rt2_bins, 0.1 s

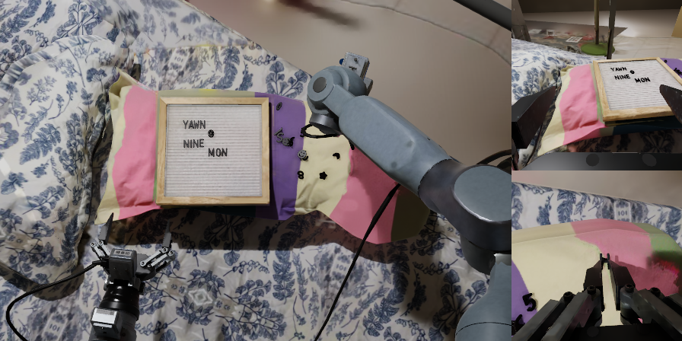R 637 -187 64, 19 -22 -96, -40 -91 13, 9. L 430 217 161, 97 -12 -23, -12 -99 2, 101. Camera 111 12 1365, 32 0 -95, -1 -100 0

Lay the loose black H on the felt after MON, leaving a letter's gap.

0 128 128 128 128 128 128 235 128 128 128 128 128 128 0
